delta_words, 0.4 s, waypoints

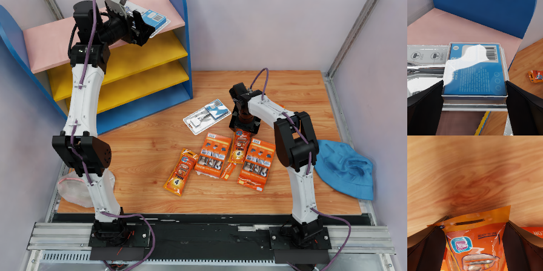R 149 947 578, 11 96 27, 94 -2 -34, 64. L -201 529 721, 57 10 82, 82 -1 -57, 70. Camera 965, -2 86 51, 100 2 0

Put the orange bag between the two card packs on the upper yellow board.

R left 1 up 41 away 1 tipleft 1 close 41 L right 20 down 4 away 20 ccw 3 close 41
